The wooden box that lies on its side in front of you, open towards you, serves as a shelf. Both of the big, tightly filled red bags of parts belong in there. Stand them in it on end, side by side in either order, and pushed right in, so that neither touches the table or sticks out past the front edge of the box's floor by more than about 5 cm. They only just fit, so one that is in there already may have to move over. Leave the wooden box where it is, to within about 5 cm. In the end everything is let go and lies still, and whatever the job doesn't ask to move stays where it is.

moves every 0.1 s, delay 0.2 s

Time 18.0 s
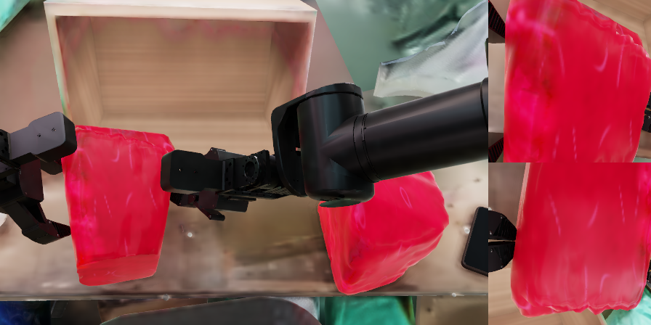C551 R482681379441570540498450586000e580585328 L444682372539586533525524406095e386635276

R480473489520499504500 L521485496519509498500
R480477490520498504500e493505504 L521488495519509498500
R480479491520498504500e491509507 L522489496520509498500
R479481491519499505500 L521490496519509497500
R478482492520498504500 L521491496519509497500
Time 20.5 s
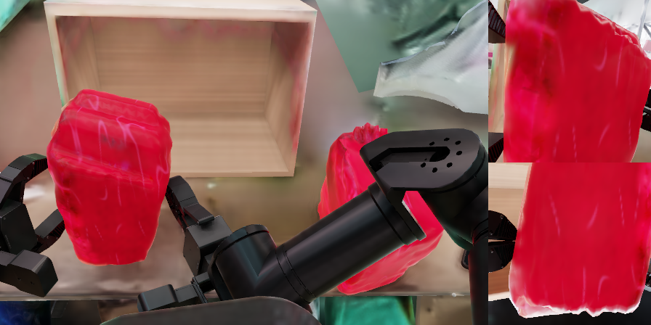C551 R481676381451494587508400498000e566620334 L442677382546518587509596475095e380645253

R484488493504497503500e502513498 L523494493503506498500
R485487493502497505500 L525493492502506497500
R485486493502496504500 L524492492501506497500
R485486493502496504500 L524492492501506497500
R485486493502496504500 L525491492502506498500e504507500
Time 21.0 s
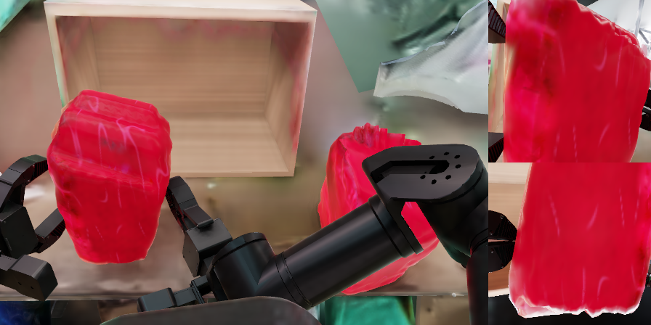C551 R481677381451491587508400494000e567625334 L442677383547515587509597478095e380646253

R485486493502496504500 L524491492502506498500e504507500
R485485493502496504500 L524491492502505497500
R485485493503496504500 L524491492502506497500
R485485493503497504500 L525491492502506497500
R485485494503497504500 L524491492502506498500
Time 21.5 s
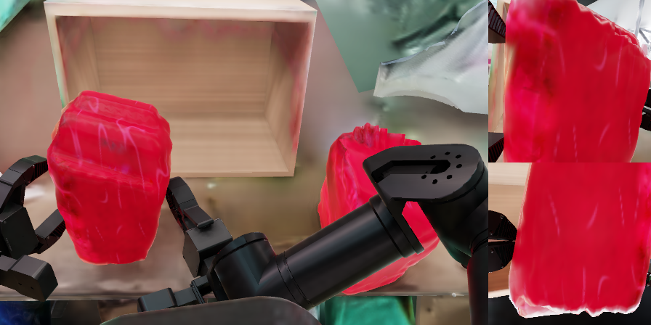C551 R481677381451491587508400494000e567624334 L442677383547515587509597478095e381647253

R485486494502496504500 L524491492501506498500
R484486494502496504500 L524491492501506498500
R485485494503496504500 L524490493502505497500
R485485494503496503500 L524490493502505497500
R485485494503496503500 L524490492502506497500
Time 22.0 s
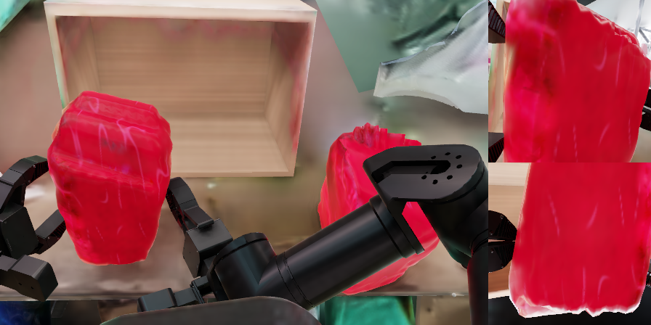C551 R481677381451491587508400495000e567625334 L442678383547515587509597478095e381647253

R485485494503497504500 L525490492502506498500
R485486493503497504500 L525491492502506498500
R485486493503496504500 L524491492502506498500
R484486494502496503500 L524491492502506497500
R484486494502496503500 L524491492502506497500
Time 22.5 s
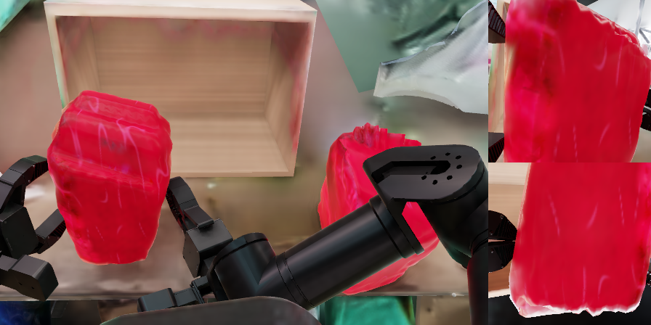C551 R481677381452491587508401494000e567625334 L442677383547515587509597478095e381647253

R485485493503496504500 L524491492502506498500
R485486493503496504500 L524491492501506498500
R485486493503496504500 L524491492501506498500
R485486493503496503500 L524491492502506497500
R485486493503496503500 L524491492502506497500
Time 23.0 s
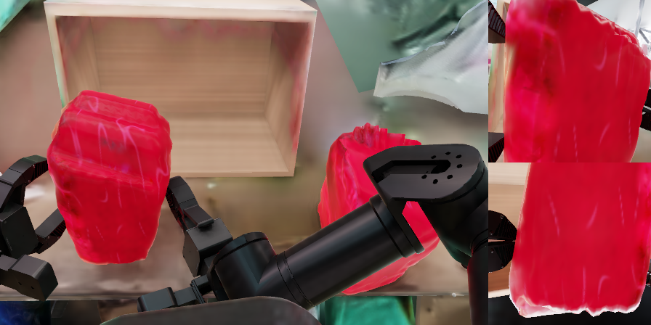C551 R481677382451491587508400494000e567624334 L442677383547515587509597478095e381647253

R485486493503497504500 L524491492502506498500
R485486493503497504500 L524491492502506498500
R485486493502496503500 L524491492502505498500
R484486494502496503500 L524491492501505498500
R485486493502496503500 L524491492501506497500
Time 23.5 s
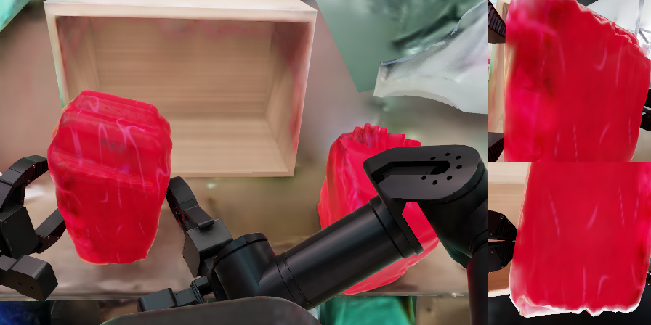C551 R481677381452491587508401494000e567625334 L442677383547515587509597478095e381647253

R485486493503496504500 L525491491502506497500
R485486493503496504500 L525491491502506498500
R485486493503497504500 L525491492502506498500
R485487493502497503500 L525491492502506498500
R485486494502496503500 L524491492502506498500
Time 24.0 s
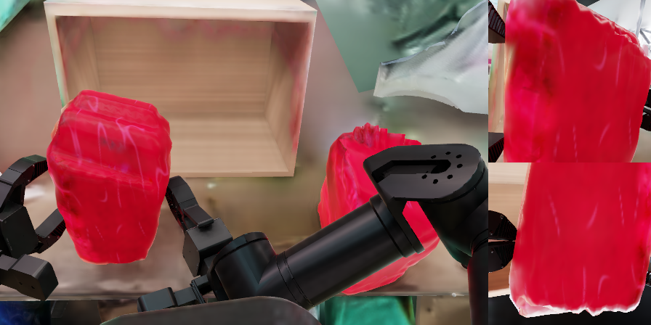C551 R481676381451491587508401494000e567624334 L442677383547515587509597478095e381647253

R484486494502496504500 L524491492502506498500
R484486493503496504500 L524491492502506498500
R485486493503496504500 L524491492502506497500
R485486493503496504500 L524491492501506497500
R485486493503496504500 L524492492501506498500
R485486493503496504500 L524491492502506498500
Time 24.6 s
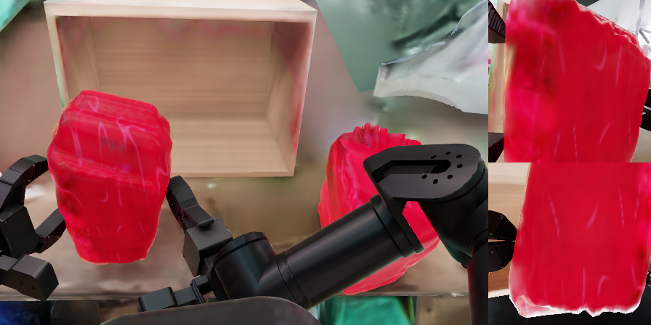C551 R481676382451491587508400494000e567624334 L442677383547515587509597478095e381647253

R485486493503496504500 L524491492502506498500
R485486493502496504500 L524491492502506498500
R484487498503497504500 L524492497504506498500
R484488504503497504500 L524493503505507498500
R483490507503498504500 L524494507505507498500
R483489506503497504500e500512498 L523494508506507499500
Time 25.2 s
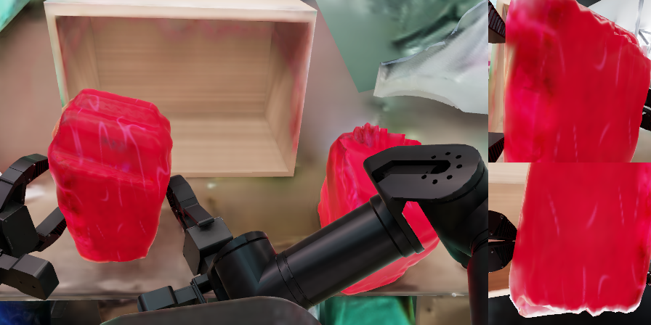C551 R481677383452491587509401494000e567625334 L442677384547513587509598480095e382648254

R482490505502497504500e502514497 L523495507506506499500
R484488502502498505500 L525493503505506498500
R483487503503497504500 L525494503504507498500
R482487505503497504500 L525494505505507498500
R481488506503497504500e495507499 L524495507505507499500
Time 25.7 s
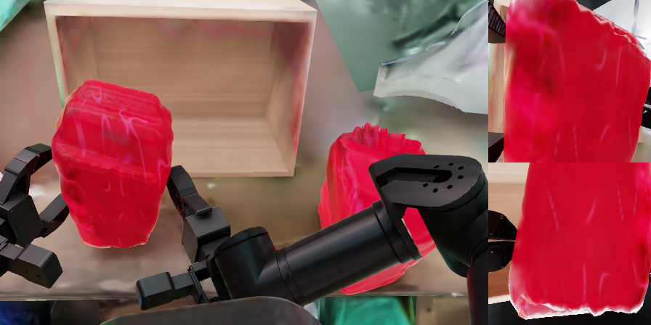C551 R481678389454490588509401494000e568629333 L441678391548508587507599486095e385651260

R481489506503497504500e495508499 L524496507505507499500
R482488506503497505500 L525495507505507499500
R481487503503496505500 L525495504504507498500
R479486502503496504500 L524495504503506498500
R479487503502496504500 L524495506502505499500
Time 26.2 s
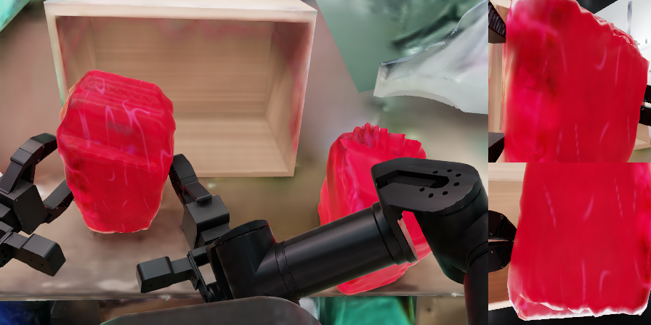C551 R481679396456489589510401492000e567631332 L442679398550503586506600493095e390653267

R479487505502495504500 L524495508502506499500
R478486505503495504500 L524494508502506499500
R478486505503495503500 L524494508502506499500
R478486503503495503500 L524494506502506499500
R478486503503495503500 L525495506502506499500
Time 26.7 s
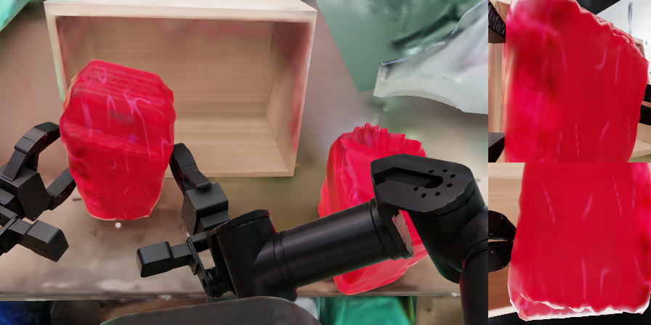C551 R480680402456489589511401493000e566631332 L441679404551502586506600494095e394653273

R478487504503495503500 L525495508502506499500
R478487504502495503500e493503500 L525495509501506498500
R477486504502495503500 L525494509501505498500
R478486504502495504500 L525494509501505499500
R478486502503495504500 L526493505501506499500
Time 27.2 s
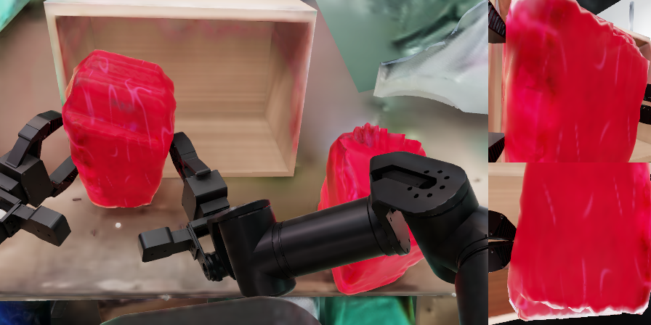C551 R480681409456489589510401493000e564632332 L441680411551501586506600495095e399652280

R477492499503495503500 L525498503501506499500
R477498497502495503500 L525505502501506499500
R478498495501495503500 L525505500501506499500
R478498492501495502500 L524504497501505499500
R478499490502495502500 L522505496501505499500
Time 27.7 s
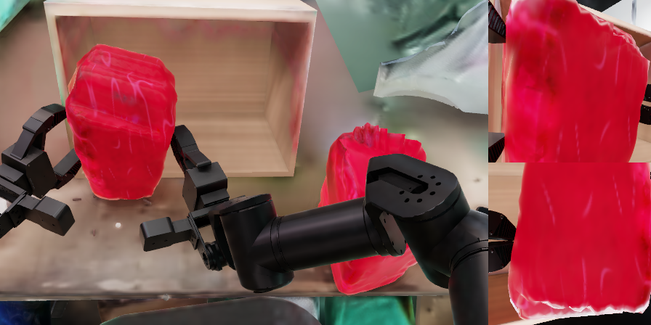C551 R480683414456489589511401493000e563633332 L441682416551501586506600495095e405651287

R483500491501496502500 L516505496500504500500
R487498492501497501500 L511502497499503500500
R487497492501496501500 L510500497500503500500
R491497494501497501500e503505498 L505499497500502500500
R496498496e504505498 L500499499
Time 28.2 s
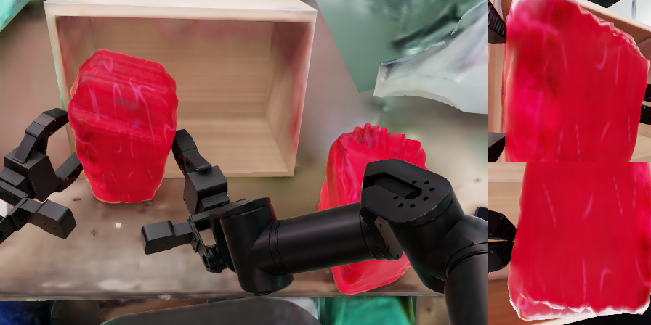C551 R480685414456489589510401493000e562635331 L441684416551501586506600495095e407651289

R500499498500500501500 L496498500500500500500
R500498499 L496498501e499501499
R504497500 L493498500
R509496500 L489500500
R508492496 L489500495
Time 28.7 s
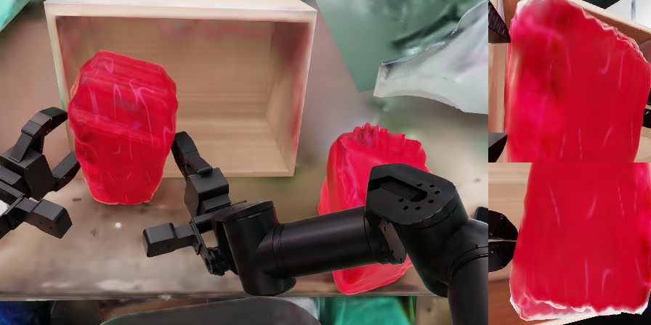C551 R480686413455489589510401493000e564636331 L439683416551501586506600495095e406651288

R506491492 L494498490
R504491489 L497499486
R505491490 L499499485
R505492491 L498499486
R504492492 L498499487
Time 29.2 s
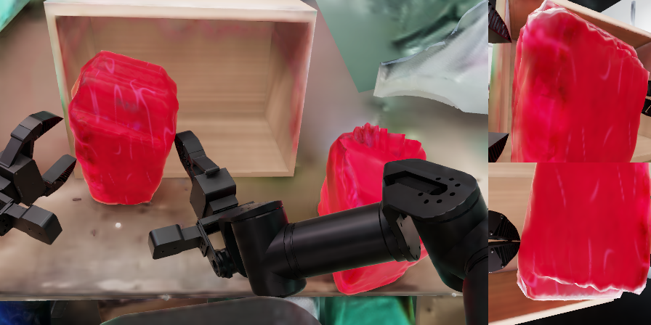C551 R483682410455488588511401492000e568634331 L437682412551501586506600495095e402651284

R503494494 L498500491
R503494494 L498501492
R504493494 L498502491
R504493495 L498502491
R503494496 L498502492
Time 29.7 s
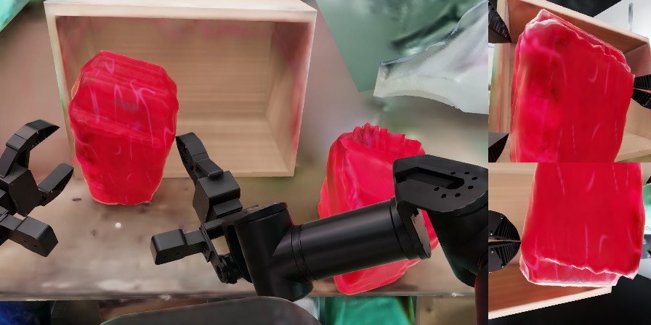C551 R484678406455488588511401492000e571631331 L437682407551501586506600495095e397653277

R503495496 L498501493
R503495496 L497502493
R503496497 L498502494
R502496498 L498502495
R502496498 L498501495
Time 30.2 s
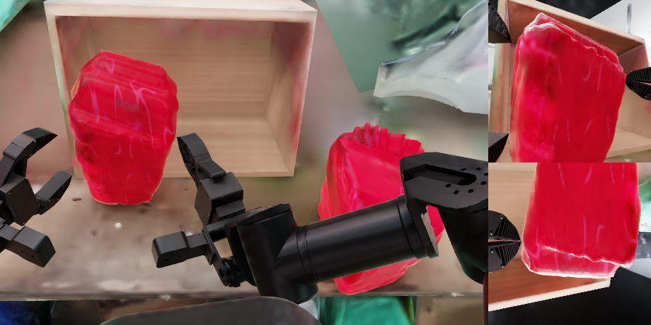C551 R485676403455488588511401492000e573629331 L437682403551501586506600495095e394653273

R503496498 L497501495
R503497498 L498501496
R503497498 L498502497
R502497499 L498502497
R502498499 L497501497
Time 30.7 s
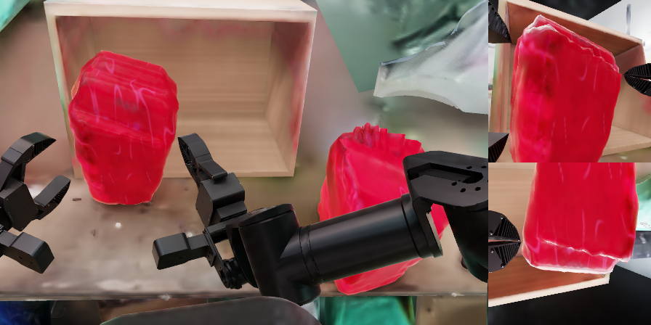C551 R486674402455488588511401493000e575629331 L437682400552501586506600495095e392653271

R502498499 L497501497
R503498499 L498501497
R503497499 L498501498
R503498499 L498501498
R502498499 L497501497
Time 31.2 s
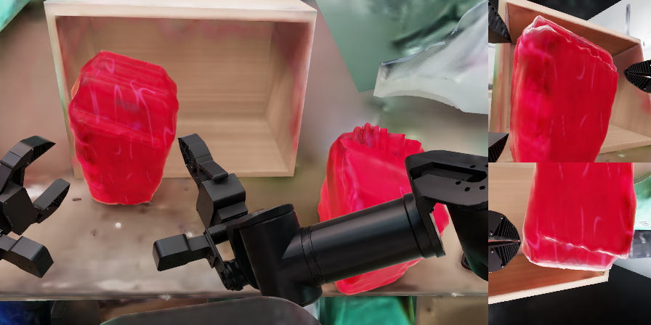C551 R486673401455488588511401493000e575628331 L437682399552501586506600495095e392653269

R502498499 L497501497
R502497499 L497501497
R503497499 L498501497
R502498500 L498501498
R502499501 L498501500
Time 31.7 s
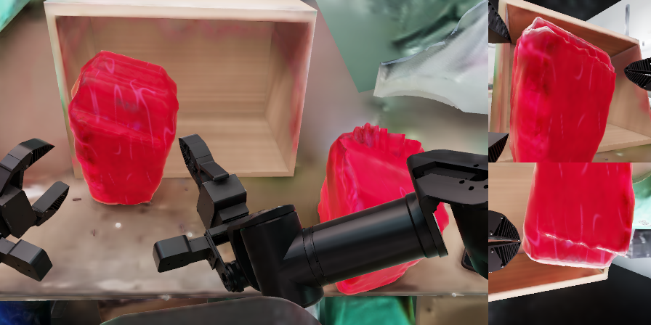C551 R486672400455488588511401493000e576628331 L437682397551501586506600495095e391653268

L497501501
L497501501
hold
hold
hold
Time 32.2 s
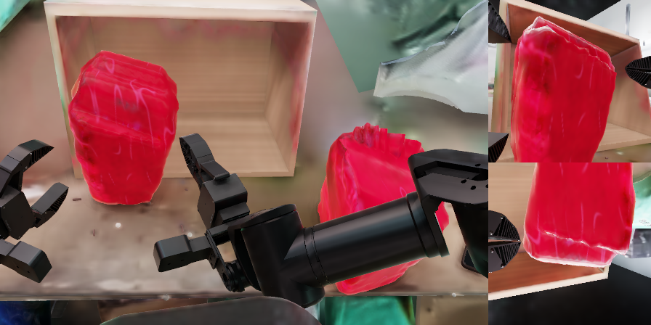C551 R487672400455488588511401492000e576627331 L436682397551501586506600495095e391653267

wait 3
R504500496 L500501498500500501477
R508500491 L500502496499500501477
R509500488 L500504495499499501481
R509501488 L501505495499499500491
R509501488 L502505494
R510501488 L501504495499500501500
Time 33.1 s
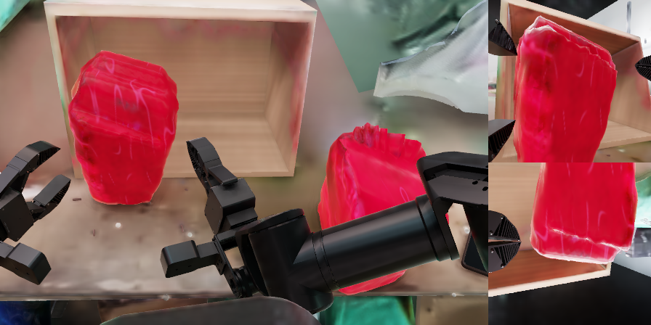C551 R490671397455488589511401492000e579627330 L436683396550502586505600495073e390653266

R509501488 L500504495498499501500
R509501489 L500504495
R506501492 L501503496
R506501492 L501503497499500500478
R508500490 L501503496499499501478
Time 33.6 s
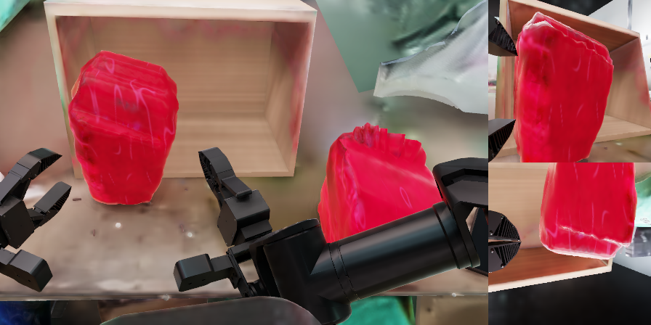C551 R495671392455488589511401492000e584626329 L436685394550504587504600493072e389653264

R509501488 L501505495499499501483
R509501488500499499500 L503505494499500501493
R509501488 L502505495
R510501489 L502505495498500500500
R509501488e513503492 L502505495498499501500
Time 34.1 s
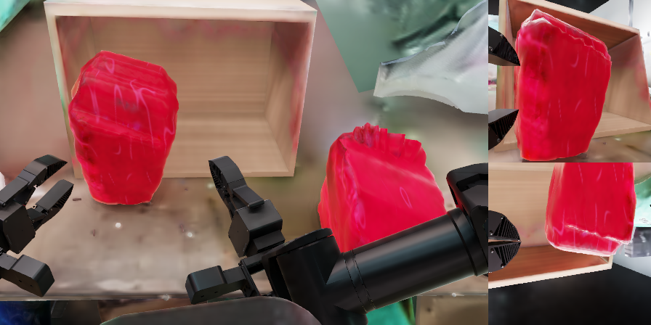C551 R499670387455488588510401492000e589626327 L437686392549506587503600492051e388653262

R509500488e514504491 L502505495
R506503491 L503503496
R505502492 L504504497499500500478
R508501490 L506505496498499501478
R510502488 L508506496498499501483
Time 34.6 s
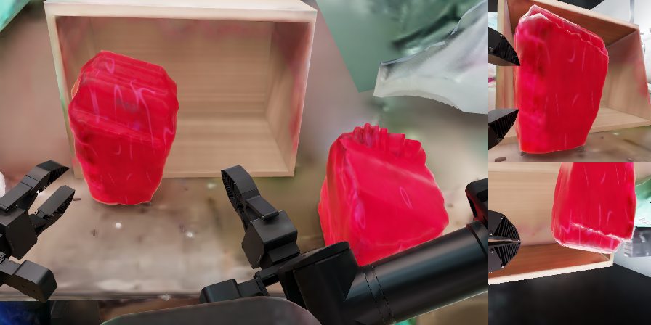C551 R504670382455488588510401491000e594627324 L437687391548508587502599490049e387654260

R509501487 L510505495498500500493
R509500488 L509506496498500501500
R509501488 L510506495
R509501488e514503489 L510507495498499501500
R509501488e514504488 L510508495
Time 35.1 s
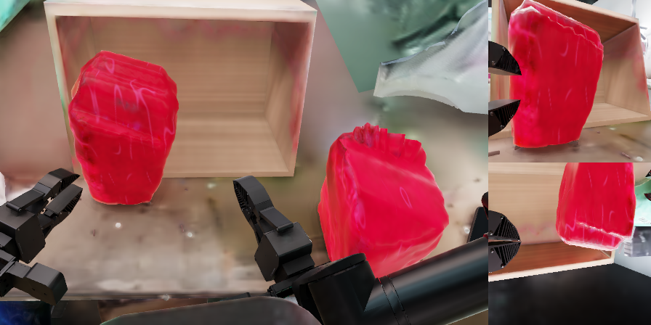C551 R509669377455488588510401492000e598626322 L440689390546511588500599488029e387654259

R506503492 L508505496
R506502492498499500500 L509505497499500500483
R508502489 L512505498498500501483
R510501488 L516506497498500501488
R509500488 L515505498498500501495
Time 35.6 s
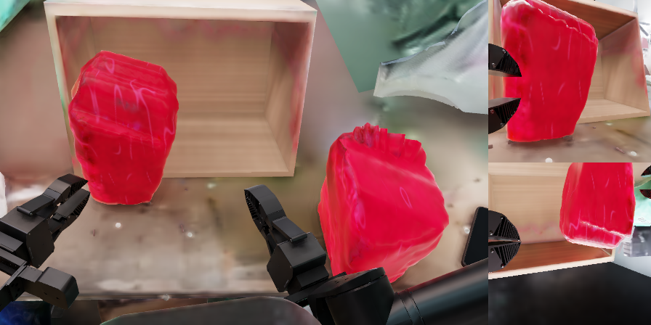C551 R513669373454488588510401492000e604627318 L444691389545513588499599486021e388656259

R510501489 L516507497
R510501488e512502488 L515506498499499500500
R510501488e512502487 L514507497498499501500
R510503488 L515506496
R505503492 L510504498
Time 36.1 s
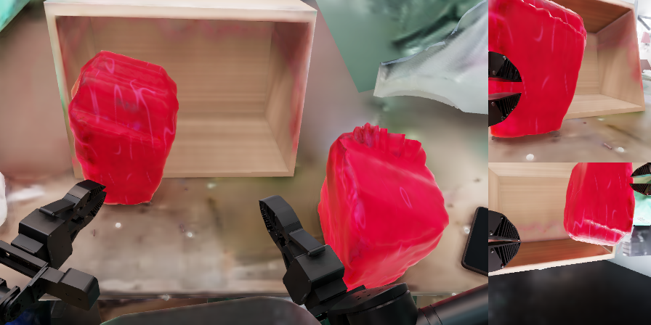C551 R518668367454488588510401492000e609626314 L450693389544516589498599483013e390658259

R506502492 L510505499499500500487
R508501490 L510505500498499500487
R511502489499499500500 L512505500498500500493
R510501489 L512505500
R511502489 L510505501499500501500
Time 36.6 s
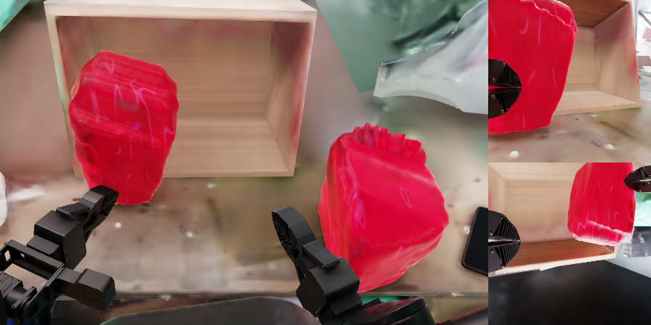C551 R523669363454489588510401493000e613625309 L455695389543518589497598482000e392660261

R510502489 L510505502498499501500
R510502489499499499500 L511504502
R510502489 L512503501499500501500
R506502492e508499488 L507503500
R506503493e508499487 L504501502
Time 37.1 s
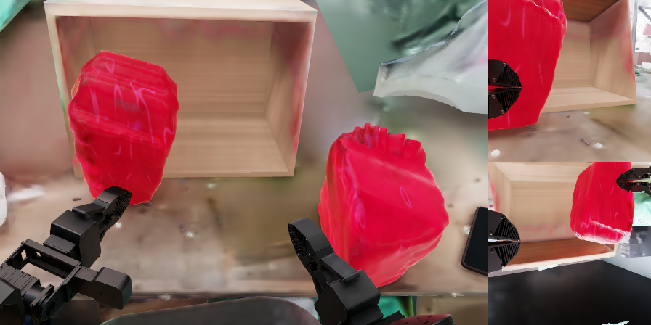C551 R528669358453489587510401493000e618623304 L460697390542520589496598480000e395661262

R509503491 L502500505
R512504489498499500500 L501501506
R512503490 L501502506
R512503490 L501502506
R511503490499499499500 L501502506
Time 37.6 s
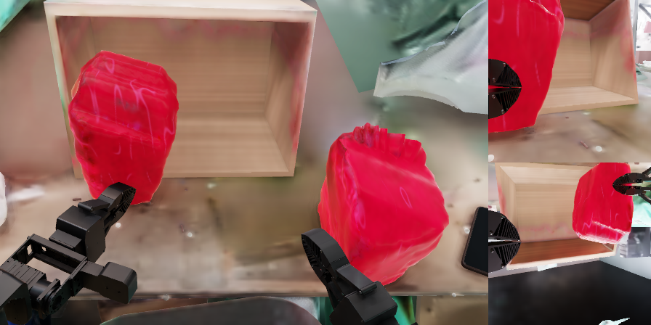C551 R533669354452489587510401493000e623622296 L461697393542520589496598480000e396662264

R511503490 L501502507
R512504490 L500501507
R507503494 L498501505
R508504495498499500500e508499474 L498501505
R510503493e510499463 L498501507
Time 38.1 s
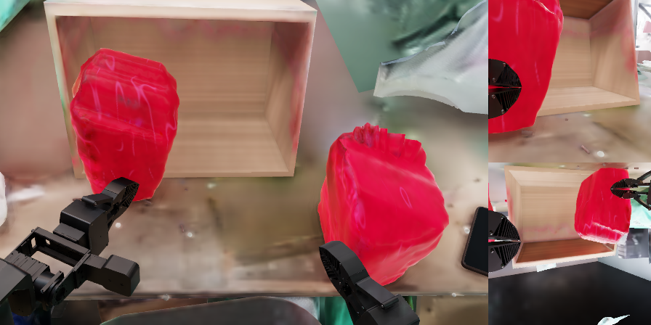C551 R538669350451490587509401494000e628620285 L462697395542521588496598479000e398662267

R516506492499499499500 L498501508
R513505492e507499460 L498501508
R515506492 L498501508
R514504493499500500500 L498501508
R513504493498499499500 L497501508
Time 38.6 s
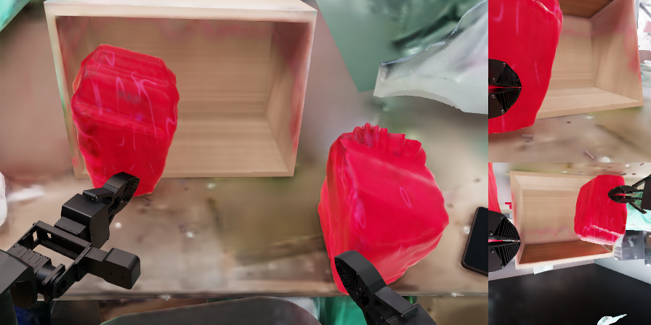C551 R544670346449491585509401495000e632619269 L462697398542521588496598479000e399662269

R514504493 L497500508
R509503495 L497500506
R509504497499498499500 L498500506
R511504496499497499500 L498501507
R516505497 L498501508
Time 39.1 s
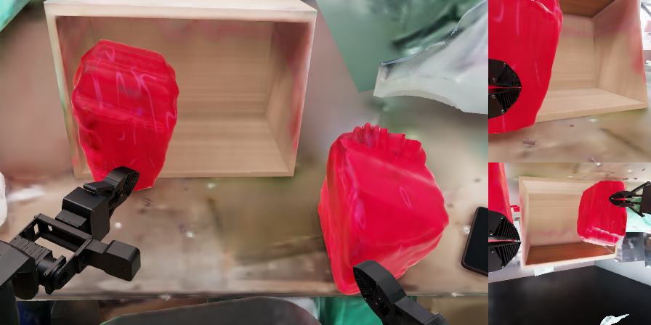C551 R549671343447492585509400497000e633617256 L461697402542521588495598479000e401662272

R515505497499499499500 L498501508
R514504497499498499500 L498501509
R515504497499498499500 L497500509
R515504497498498499500 L497500508
R515505497 L497500508
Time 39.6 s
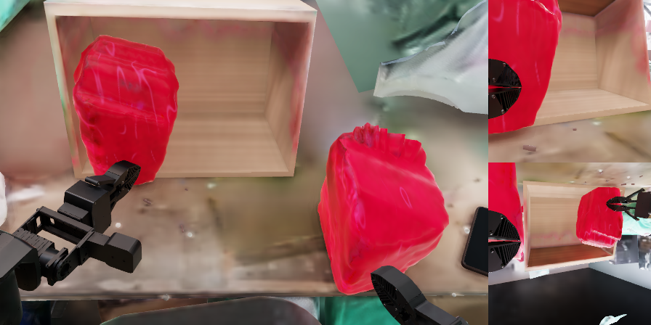C551 R556672342444494583508400498000e633615249 L461697405542521588496598479000e403661275

R515505500499498499500 L498500508
R515505502499497499500 L498500508
R516504504499498498500 L497501509
R515504504498498499500 L497501509
R514505504498498499500 L497500508
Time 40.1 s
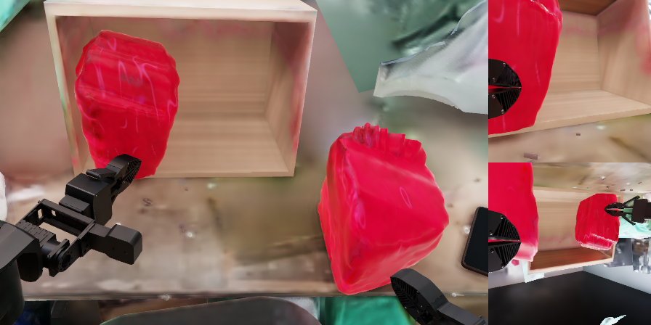C551 R563674342441496581507400500000e632612247 L461697409542521588496598479000e405661278

R515505504499498498500 L497500508
R514505503499498499500 L497500509
R514504503498498499500 L495500510
R508503502 L494500507
R508503504499498499500 L494499501
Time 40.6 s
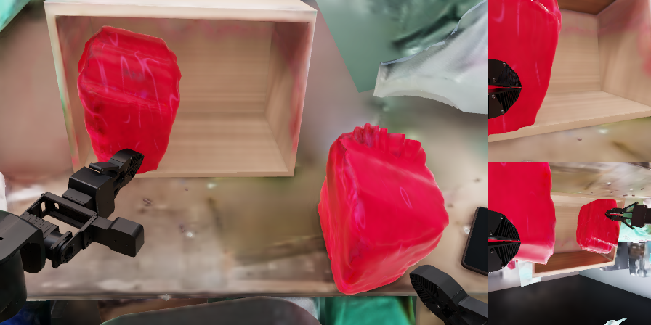C551 R570675344438498579506400503000e632611247 L462697412543521588496598479000e407660280

R510505505499497499500 L495499495
R513504508499498499500 L496499492
R512504508498498499500 L500500491
R511504508498497499500 L503500490
R512504508499497499500 L501500490
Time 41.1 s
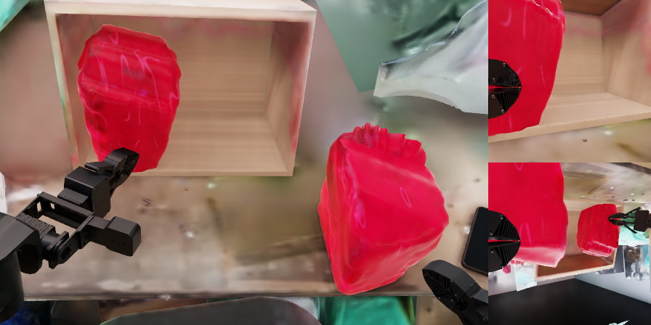C551 R576676347436500577505400504000e633611250 L460696411542521589496598479000e406660279

R513504507499498499500 L501500489
R512504508499498499500 L501501489
R507503505 L502501493
R507502506499498499500 L503500493500501500519
R508503507498497500500 L505498491500502500519
